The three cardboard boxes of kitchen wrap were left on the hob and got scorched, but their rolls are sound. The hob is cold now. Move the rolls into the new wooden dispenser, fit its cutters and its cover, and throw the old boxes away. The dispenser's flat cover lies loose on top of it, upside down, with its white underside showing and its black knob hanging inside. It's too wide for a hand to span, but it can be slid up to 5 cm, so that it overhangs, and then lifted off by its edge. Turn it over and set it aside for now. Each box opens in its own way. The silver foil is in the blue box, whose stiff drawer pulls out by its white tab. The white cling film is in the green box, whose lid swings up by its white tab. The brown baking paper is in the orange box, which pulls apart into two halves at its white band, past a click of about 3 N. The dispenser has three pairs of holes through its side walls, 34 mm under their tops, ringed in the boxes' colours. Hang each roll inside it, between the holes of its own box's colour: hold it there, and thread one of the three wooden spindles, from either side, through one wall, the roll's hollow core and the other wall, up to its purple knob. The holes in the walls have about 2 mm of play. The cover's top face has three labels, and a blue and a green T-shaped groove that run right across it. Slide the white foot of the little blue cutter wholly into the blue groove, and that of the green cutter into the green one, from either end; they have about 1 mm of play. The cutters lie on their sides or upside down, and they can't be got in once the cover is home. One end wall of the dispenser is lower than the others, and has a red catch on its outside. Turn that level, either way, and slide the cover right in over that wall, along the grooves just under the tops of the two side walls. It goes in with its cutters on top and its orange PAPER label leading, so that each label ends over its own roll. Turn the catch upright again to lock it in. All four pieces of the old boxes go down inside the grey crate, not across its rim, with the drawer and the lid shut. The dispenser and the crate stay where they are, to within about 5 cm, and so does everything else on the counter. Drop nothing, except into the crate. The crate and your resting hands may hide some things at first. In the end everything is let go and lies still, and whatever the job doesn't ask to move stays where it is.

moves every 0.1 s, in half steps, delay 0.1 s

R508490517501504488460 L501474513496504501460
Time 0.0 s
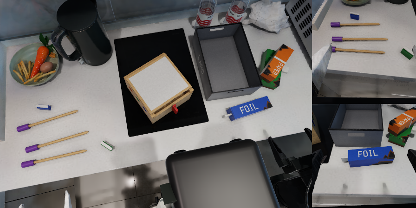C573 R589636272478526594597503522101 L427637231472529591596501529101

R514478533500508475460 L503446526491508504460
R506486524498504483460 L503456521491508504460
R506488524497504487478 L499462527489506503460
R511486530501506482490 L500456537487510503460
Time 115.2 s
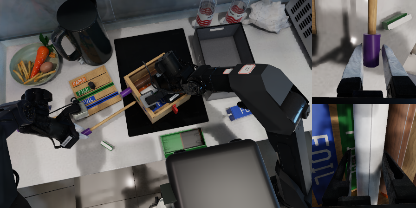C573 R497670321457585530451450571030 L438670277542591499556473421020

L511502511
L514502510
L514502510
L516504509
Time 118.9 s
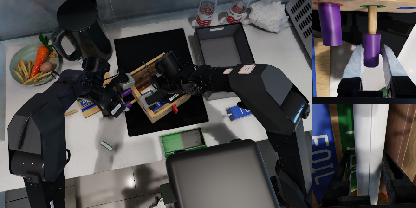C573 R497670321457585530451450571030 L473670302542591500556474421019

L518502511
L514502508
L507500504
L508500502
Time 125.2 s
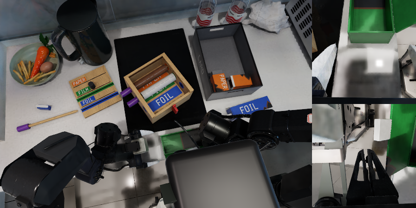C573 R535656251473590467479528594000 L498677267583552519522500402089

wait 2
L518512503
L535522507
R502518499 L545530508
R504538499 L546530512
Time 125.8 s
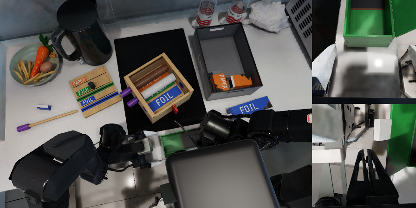C573 R534657251471590468479527594000 L503680268583553518522499403089

R506546500 L529520508502502501474
R505546503 L512508503502502501474
R500530516502500499500 L501500502502500501486
R499516529506500500500 L501498504
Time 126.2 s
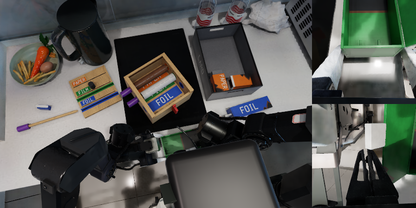C573 R534664252471590468479526594000 L507683268583553518522498402068

R493506544510500501500 L501498504
R490504553510500501500 L501498504
R487506563514502502500 L501498502501502498506
R488508561516502500500
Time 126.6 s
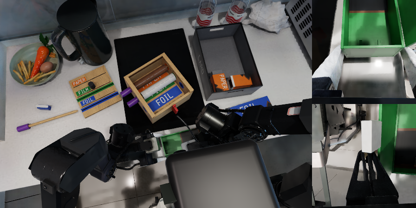C573 R533665261470592474478520595000 L507683269583553518522499402068

R489514555518502501500
R487520555520502503500
R491534547520500503500
R494544540520500503500
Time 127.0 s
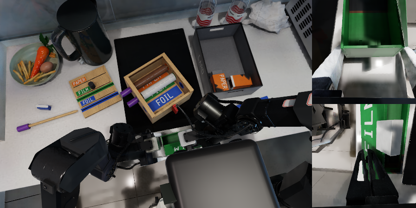C573 R530667272466593487478505597000 L507683269583553518522500402068

R502552523513500499500
R505556514
R507538506 L499500502500498500518
R506520500 L499500502500498500518
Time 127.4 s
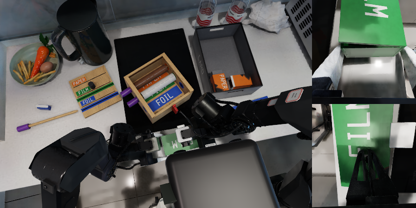C573 R529676275466594493478500598000 L507683269583553518521499402074

R504506499 L500500500500500500511
hold
hold
hold
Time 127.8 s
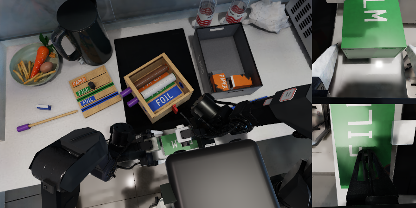C573 R529676275466594493478500598000 L507683269583553518521500402085

hold
R504490501500500500540 L481490495
R506482500500500500540 L467480493
R506478502500500500540 L460474494
R501484502502500501540 L476482496
R501488502502500501540 L481488495
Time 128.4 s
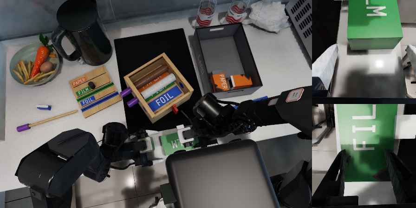C573 R531674275467594492478501598058 L502679269583552519522500402085

R506492500500500500536 L479492492
R508492500500500500520 L477494492
R506494500500500500507 L481494495
R506494500 L483494493
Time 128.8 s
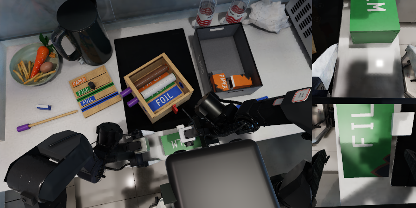C573 R532673275466594493478500598094 L498678268583552518522500402085

R507494498 L483494493
R507494498 L483494493
R507494498 L485496494
R505498497 L491498495
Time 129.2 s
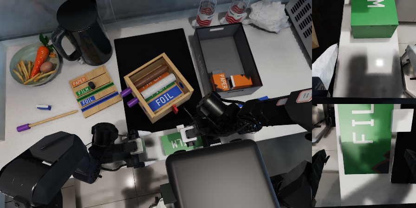C573 R533672275467594493478500598094 L496677268583552519522500402085

L495500497
L497500495
hold
hold
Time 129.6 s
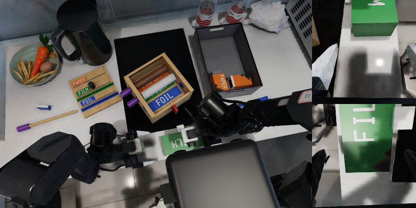C573 R533672275467594493478500598094 L495677267583552519522500402085

hold
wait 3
R496514499
R492532498500498500500
R495528497
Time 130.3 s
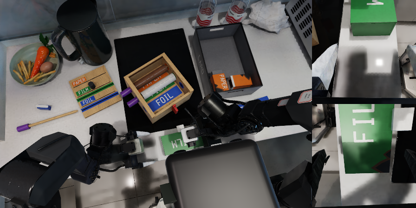C573 R532673275465594493478499598094 L495677267583553518522500402085

R495528495
R492526498500498500500
R492526498
R497524495
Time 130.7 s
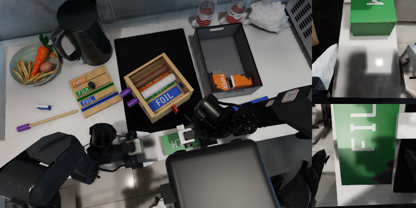C573 R531678274466594493477499597094 L495677267583553518522500402085

R495518497
R494518498
R494518498
R497518497
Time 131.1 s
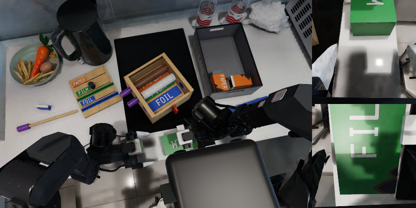C573 R530681274466594493477499597094 L495677267583553518522500402085

R497514497
R499510498500498500460
R498504499500498500460
R498502499500500500460
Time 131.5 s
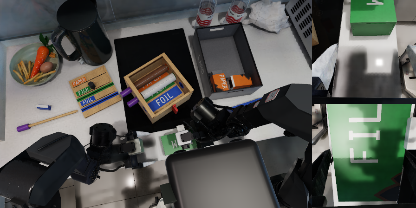C573 R530683274466594492476499597068 L495677267583553518522500402085

R498502499500500500460
R500502500500500500460
R498502499500500500460
hold
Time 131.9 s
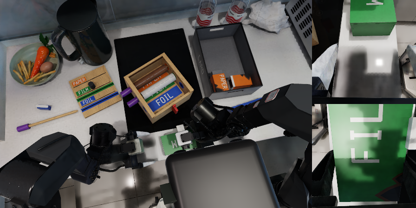C573 R530683274466594492476499597068 L495677267583553518522500402085

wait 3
R501474502498502499490
R501446504498504499490
R506414518497518503490
R502392538497530510490
R511390542497536510490
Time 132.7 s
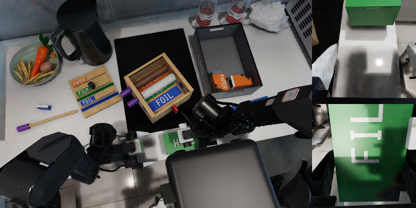C573 R532671275466594491486505599068 L495677267583553518522500402085

R518396542495538509490
R517410544494538509490
R516422550495538509490
R511440559497538505490
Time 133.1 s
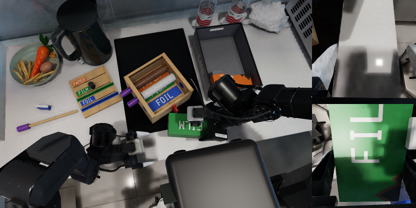C573 R535655283461592496512510599068 L495677267583553518522500402085

R508452564497540503490
R499468572497540503490
R498482578498538501490
R499492551498522499490
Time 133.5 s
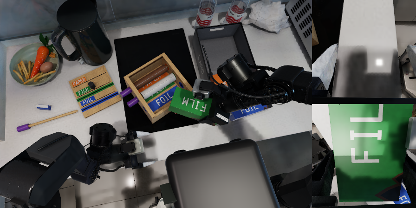C573 R535649296460592504538513591068 L495677267583553518522500402085

R503496552498522499490
R505496566498532499490
R503492557499526502490
R506496555500524500490
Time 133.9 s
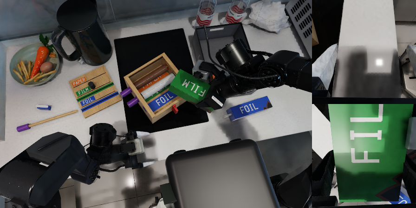C573 R536649306461592508553514584068 L495677267583553518522500402085

R511498567498530499490
R509496558499524502490
R514500557500526500490
R518502565498532499490
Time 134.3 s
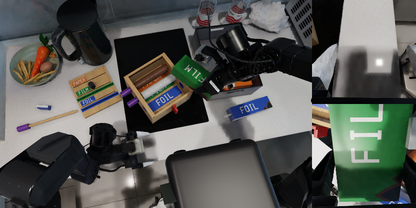C573 R537650316464592512567517573068 L495677267583553518522500402085

R514496556501524502490
R520498555499524502490
R524502564498532501490
R518496557502524501490
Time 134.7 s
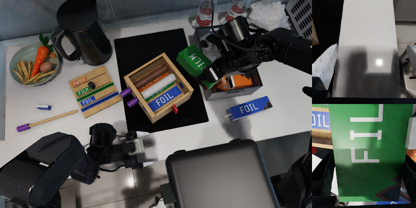C573 R540651328466592518579518558068 L495677267583553518522500402085

R523500554502524501490
R532502560499532502490
R527498553501526502490
R532500552502524501490
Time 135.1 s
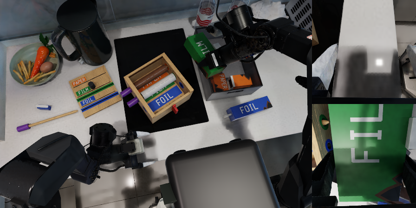C573 R545653338469592524588519543068 L495677267583553518522500402085

R536504557499530502490
R532500552501526502490
R537506549502524501490
R540512552499528502490
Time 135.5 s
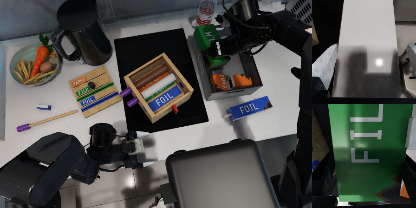C573 R550655347472592527594521527068 L495677267583553518522500402085

R534522542502522501490
R524536527502514501490
R510546509
R506552502
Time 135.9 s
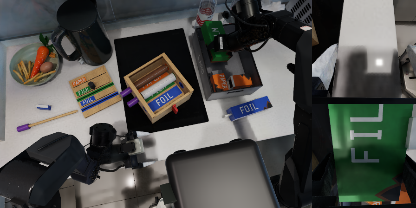C573 R554662353474591531596521517068 L495677267583553518522500402085

R505550497
R504542499
R504532499
R504516501
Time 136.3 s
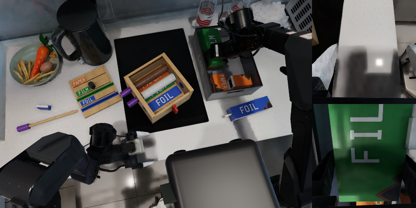C573 R554672353475592530596521517068 L495677267583553518522500402085

R506510502
R503510503
R503510503
R504510501
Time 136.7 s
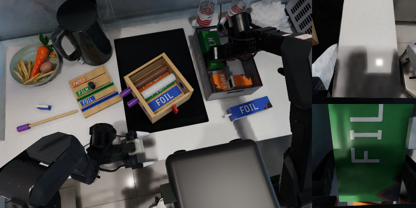C573 R554675353475592531596521517068 L495677267583553518522500402085

R504510501
R504510501
R503508503
R503500503502500501514
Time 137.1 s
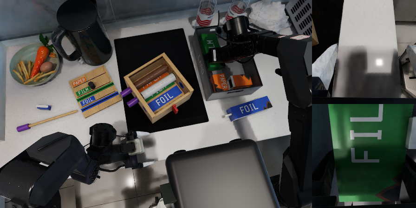C573 R554678353475592530596521516068 L495677267583553518522500402085

R503494503502500501512
R503492503502500501510
R503492503
R503492503
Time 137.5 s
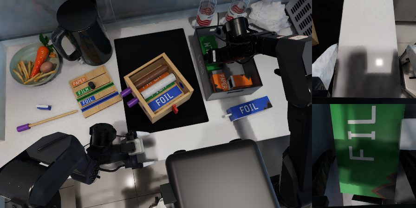C573 R554679353475592530596521517079 L495677267583553518522500402085

R503492503
R504492501
R502494501
hold
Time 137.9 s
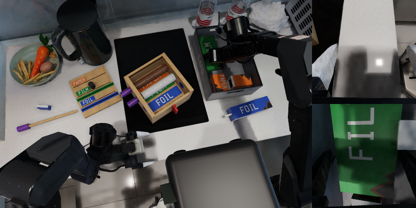C573 R555678353475592531596521517079 L495677267583553518522500402085

hold
hold
R501476496
R503452495
R508420494500502500500
